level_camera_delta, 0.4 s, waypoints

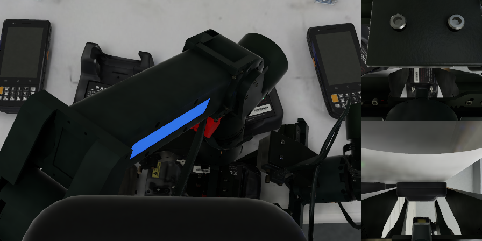R 78 833 383, -88 45 13, -15 1 -99, 68. L 43 815 389, 1 100 0, -14 0 -99, 45. Camera 849, 0 87 50, 100 0 0

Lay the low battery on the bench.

R500500500500500500460 L489476500500500500455
